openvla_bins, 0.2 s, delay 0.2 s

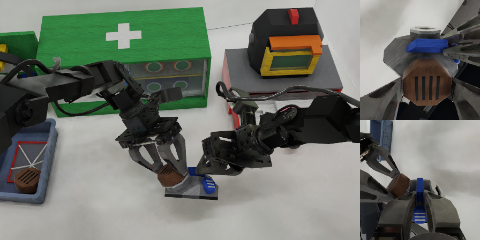R 45 94 745, -64 40 66, 76 17 63, 12. L -18 95 734, 50 82 29, 64 -12 -76, 56. Camera 826, 0 -55 -83

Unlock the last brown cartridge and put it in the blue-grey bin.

128 129 127 128 128 128 0 128 127 128 128 128 128 55
